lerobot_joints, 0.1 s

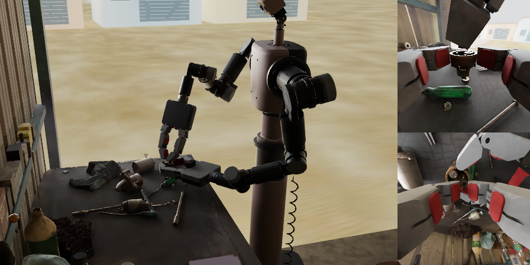R joints -53 113 -151 82 15 -95 23, 466 -18 107, 28 29 -92, -72 70 1, 16. L joints -75 -110 107 -75 -104 28 132, 471 -40 79, 72 -70 -6, -70 -72 1, 26. Torso joints 135. Base. Camera 469 1687 856, -8 -94 -34, -100 8 0
{"right_j1.pos": -52.6, "right_j2.pos": 112.9, "right_j3.pos": -151.4, "right_j4.pos": 81.6, "right_j5.pos": 14.9, "right_j6.pos": -95.3, "right_j7.pos": 23.4, "right_grip.pos": 15, "left_j1.pos": -75.0, "left_j2.pos": -109.7, "left_j3.pos": 107.2, "left_j4.pos": -74.9, "left_j5.pos": -104.2, "left_j6.pos": 28.5, "left_j7.pos": 131.6, "left_grip.pos": 25, "t1.pos": 135.2, "forward.pos": 0.0, "left.pos": 0.0, "turn_left.pos": 0.0}

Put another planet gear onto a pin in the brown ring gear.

{"right_j1.pos": -53.3, "right_j2.pos": 112.5, "right_j3.pos": -151.8, "right_j4.pos": 81.6, "right_j5.pos": 14.5, "right_j6.pos": -94.7, "right_j7.pos": 23.4, "right_grip.pos": 15, "left_j1.pos": -75.0, "left_j2.pos": -109.7, "left_j3.pos": 107.2, "left_j4.pos": -74.9, "left_j5.pos": -104.2, "left_j6.pos": 28.5, "left_j7.pos": 131.6, "left_grip.pos": 2, "t1.pos": 135.2, "forward.pos": 0.0, "left.pos": 0.0, "turn_left.pos": 0.0}
